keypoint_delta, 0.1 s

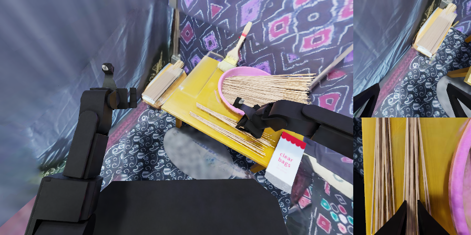R 238 528 270, -34 91 24, 55 -1 83, 14. L -206 463 358, -1 75 66, 100 0 1, 99. Base. Camera 805, 0 86 50, 100 0 0

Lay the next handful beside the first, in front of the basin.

R500501500488500482512500519 L500500500504500500495500500 B500500500
